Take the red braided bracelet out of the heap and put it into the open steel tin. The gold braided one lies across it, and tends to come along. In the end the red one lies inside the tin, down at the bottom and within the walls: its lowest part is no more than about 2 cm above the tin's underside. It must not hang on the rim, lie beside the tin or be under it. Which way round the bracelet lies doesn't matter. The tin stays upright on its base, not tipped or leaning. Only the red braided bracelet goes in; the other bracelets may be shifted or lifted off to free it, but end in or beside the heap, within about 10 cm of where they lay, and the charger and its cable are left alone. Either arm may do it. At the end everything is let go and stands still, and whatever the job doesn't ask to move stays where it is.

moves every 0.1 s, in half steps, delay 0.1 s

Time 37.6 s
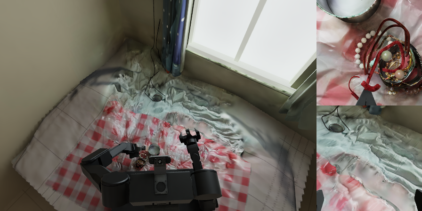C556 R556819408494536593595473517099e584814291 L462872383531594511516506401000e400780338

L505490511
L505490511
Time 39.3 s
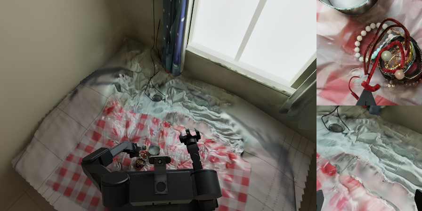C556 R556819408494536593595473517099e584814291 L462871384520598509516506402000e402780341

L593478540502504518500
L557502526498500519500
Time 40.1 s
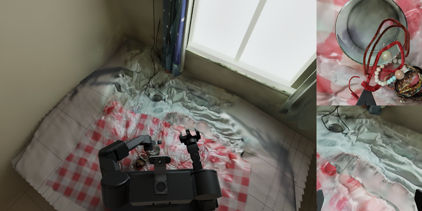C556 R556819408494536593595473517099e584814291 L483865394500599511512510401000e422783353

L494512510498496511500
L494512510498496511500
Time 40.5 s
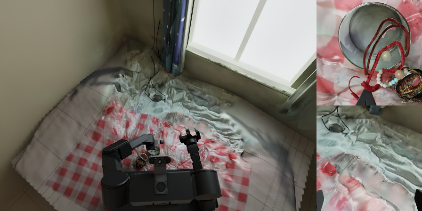C556 R556819408494536593595473517099e584814291 L486866395495599510512510401000e427784355

L497508507500498508500
L488508503499498506500
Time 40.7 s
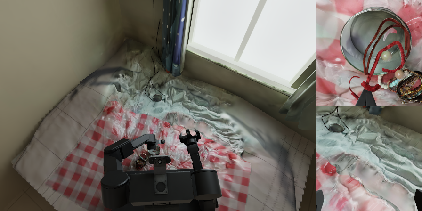C556 R556819408494536593595473517099e584814291 L487866396494599510511510401000e429784356

L484510502
L484510502
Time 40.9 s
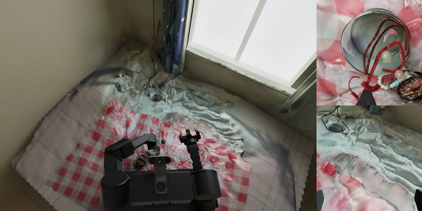C556 R556819408494536593595473517099e584814291 L488866396493599510511511401000e430784357

L484508502
L486508501
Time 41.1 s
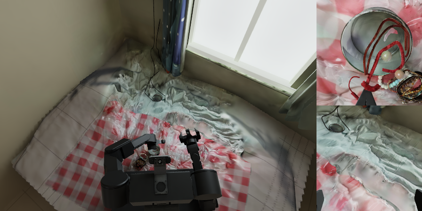C556 R556819408494536593595473517099e584814291 L487866396493599510512510401000e430784357

L488506501
L492504500
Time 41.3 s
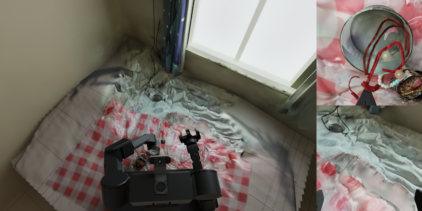C556 R556819408494536593595473517099e584814291 L487867396492599510512510401000e430784357

L496502501
L496502501
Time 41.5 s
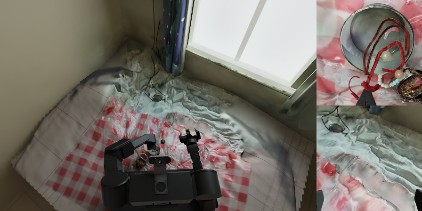C556 R556819408494536593595473517099e584814291 L486867396492599509512510401000e430784357

hold
hold
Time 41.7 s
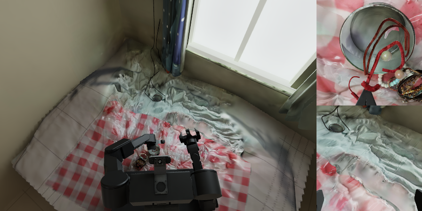C556 R556819408494536593595473517099e584814291 L486867396491599509512510401000e430784357

hold
L501524498498500509509
L503548495498500519500
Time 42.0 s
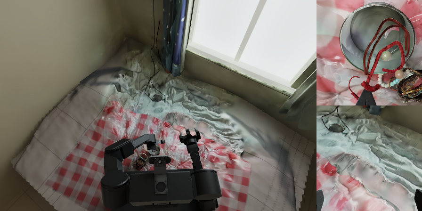C556 R556819408494536593595473517099e584814291 L486867396491599509512510401000e430784357

L511564493497500521500
L513564487495500515500
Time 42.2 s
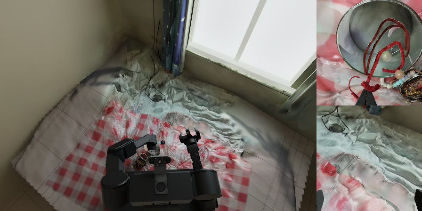C556 R556819408494536593595473517099e584814291 L486872397483598509511511401000e436785358

L499558488497498513500
L490552484494498512500
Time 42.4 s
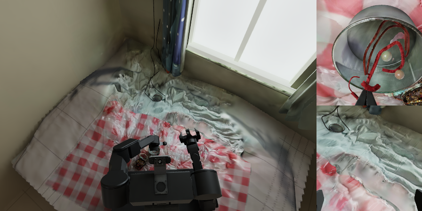C556 R556819408494536593595473517099e584814291 L488877398479597510510512401000e443785359

L493548477494498510500
L499542478495500505500
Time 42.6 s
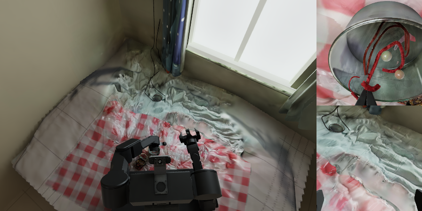C556 R556819408494536593595473517099e584814291 L486880399475596509511512401000e447786359

L505536478
L500532482
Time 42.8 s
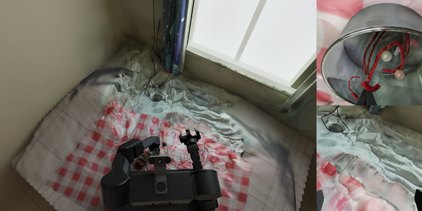C556 R556819408494536593595473517099e584814291 L486883398475596509511512401000e450786359

L500530482
L500528482
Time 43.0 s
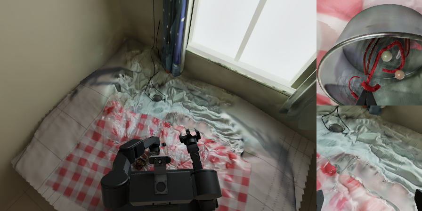C556 R556819408494536593595473517099e584814291 L486884399474596509511512401000e452786359

L502530481
L504528481
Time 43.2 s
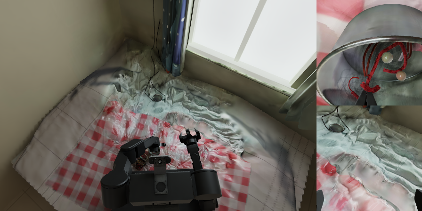C556 R556819408494536593595473517099e584814291 L485886399474596509511512401000e454786359

L505520478
L505516476
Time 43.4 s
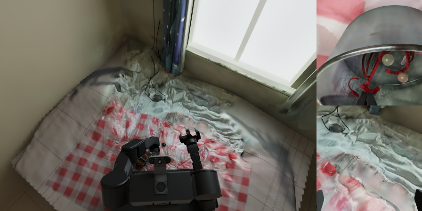C556 R556819408494536593595473517099e584814291 L485887400474596509511512401000e455786360

L505514478
L505514478
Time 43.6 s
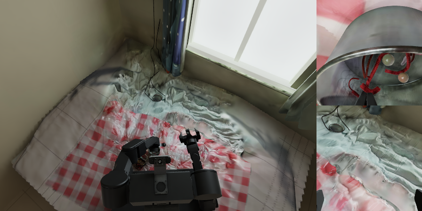C556 R556819408494536593595473517099e584814291 L485887400474596509511512401000e456786359

L505514476
L505514478
L507510484
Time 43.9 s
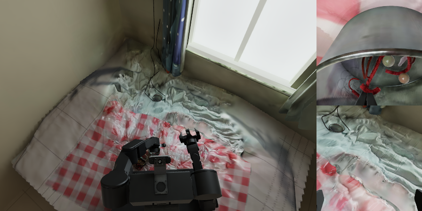C556 R556819408494536593595473517099e584814291 L485888398474596508511511401000e456786359

L505504495
hold
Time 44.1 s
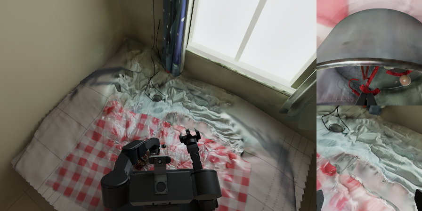C556 R556819408494536593595473517099e584814291 L486889397474596507511510401000e456787359

hold
hold
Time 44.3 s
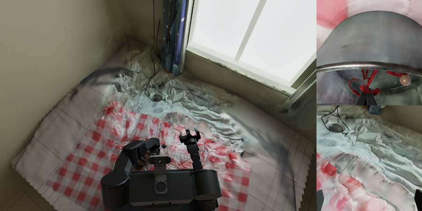C556 R556819408494536593595473517099e584814291 L486889397474596507511510401000e456787359

hold
L500500498500500500514
L500500498500500500508
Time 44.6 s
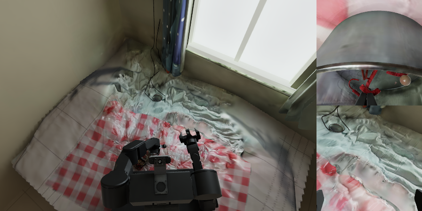C556 R556819408494536593595473517099e584814291 L486889397474596507511510401000e456787359

hold
L499496504
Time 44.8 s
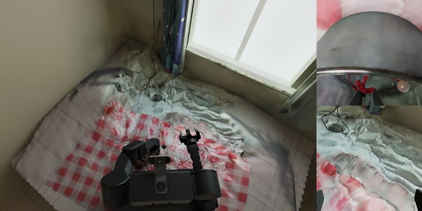C556 R556819408494536593595473517099e584814291 L486889396474596507511510401010e456787358

L499496506
L497496507
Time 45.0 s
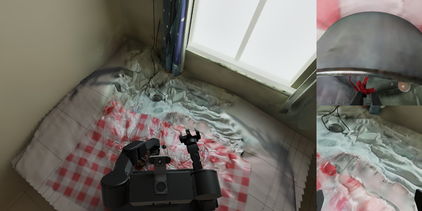C556 R556819408494536593595473517099e584814291 L486889396474596507510510401008e456788358

L497496507
L503466505501500496500
L511438502503500493500
L517430502504500474500
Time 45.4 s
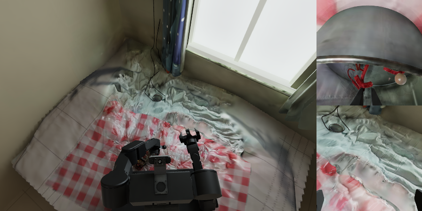C556 R556819408494536593595473517099e584814291 L486887395472596506509509401008e453787358

L518430508506500464500
L513428511508500463500
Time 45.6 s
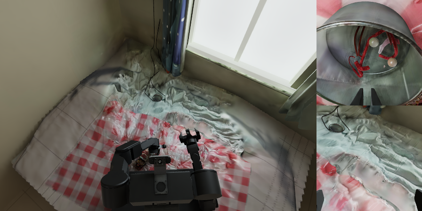C556 R556819408494536593595473517099e584814291 L486881394480598507510509401008e443787357

L511428512508500463500
L513426511506500462500
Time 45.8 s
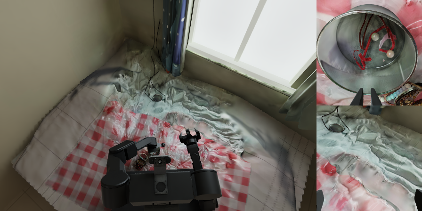C556 R556819408494536593595473517099e584814291 L487876394492599509512510401008e434786356

L511426510506500464500
L505448513505500478500
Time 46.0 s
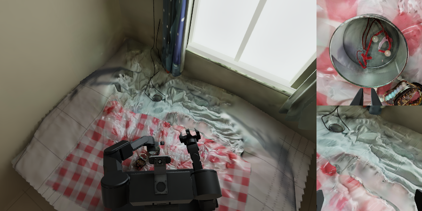C556 R556819408494536593595473517099e584814291 L488871394502600510513509401008e429785355

L502472510504500491500
L505486511
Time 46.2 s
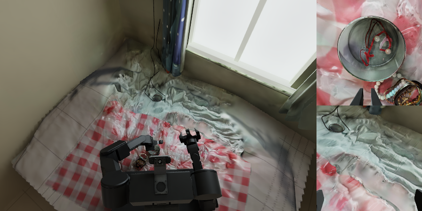C556 R556819408494536593595473517099e584814291 L487867394509599511513510401008e423784353

L508486508
L506488509
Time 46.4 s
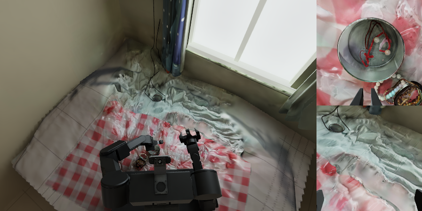C556 R556819408494536593595473517099e584814291 L488866394510599511513510401008e423784353

L506488509
L504488509
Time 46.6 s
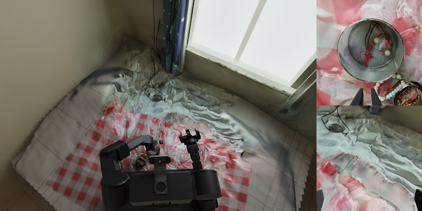C556 R556819408494536593595473517099e584814291 L488866394510599511513510401008e423784353

L502492510
L502494508
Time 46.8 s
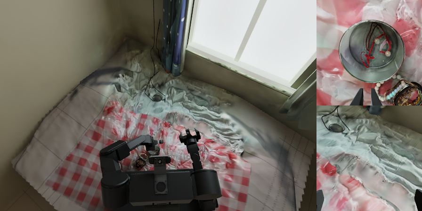C556 R556819408494536593595473517099e584814291 L488866395511599512513510401008e423784353

L499496504
hold
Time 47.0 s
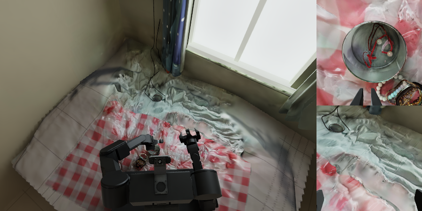C556 R556819408494536593595473517099e584814291 L488865395511599512513511401008e423784354

hold
hold
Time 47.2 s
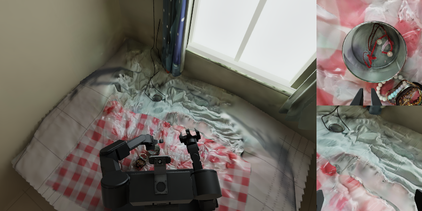C556 R556819408494536593595473517099e584814291 L488865395511599512513511401008e423784354

hold
hold
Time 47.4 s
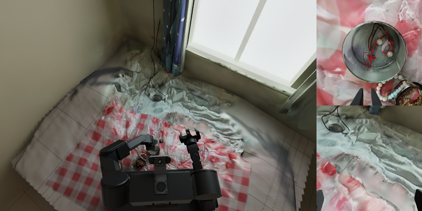C556 R556819408494536593595473517099e584814291 L488865395511599512513511401008e423784354

hold
hold
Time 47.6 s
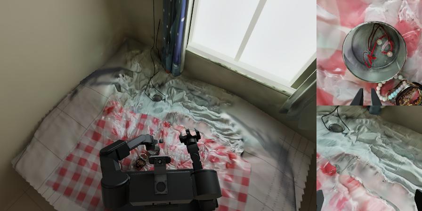C556 R556819408494536593595473517099e584814291 L489865395511599512513511401008e423784354

hold
hold
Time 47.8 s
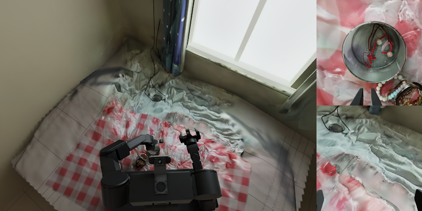C556 R556819408494536593595473517099e584814291 L489865395511599512513511401008e423784354

hold
hold
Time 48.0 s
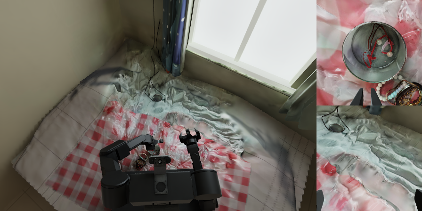C556 R556819408494536593595473517099e584814291 L489865395511599512513511401008e423784354

hold
hold
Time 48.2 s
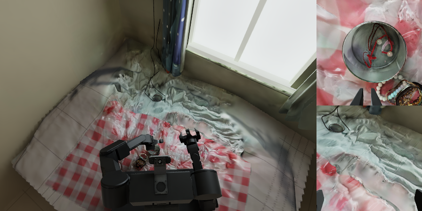C556 R556819408494536593595473517099e584814291 L488865395511599512513511401008e423784353

done
